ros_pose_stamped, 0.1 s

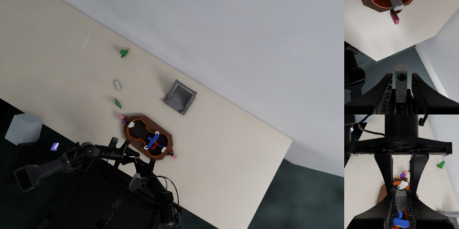R 194 -9 271, 24 82 -52, 91 0 43, 15. L 205 16 249, 25 -82 -51, 91 1 42, 29. Camera 399 -84 1314, 7 5 -100, 50 -86 -1
right_pose: {position: {x: 0.1939, y: -0.0094, z: 0.2714}, orientation: {x: -0.541, y: -0.684, z: -0.454, w: 0.181}}
right_gripper: {position: 0.0147}
left_pose: {position: {x: 0.2054, y: 0.0160, z: 0.2487}, orientation: {x: 0.677, y: 0.546, z: -0.186, w: 0.457}}
left_gripper: {position: 0.0291}

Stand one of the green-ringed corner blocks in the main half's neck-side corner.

right_pose: {position: {x: 0.1939, y: -0.0094, z: 0.2717}, orientation: {x: -0.541, y: -0.684, z: -0.454, w: 0.181}}
right_gripper: {position: 0.0000}
left_pose: {position: {x: 0.1993, y: 0.0322, z: 0.2600}, orientation: {x: 0.680, y: 0.541, z: -0.188, w: 0.459}}
left_gripper: {position: 0.0297}
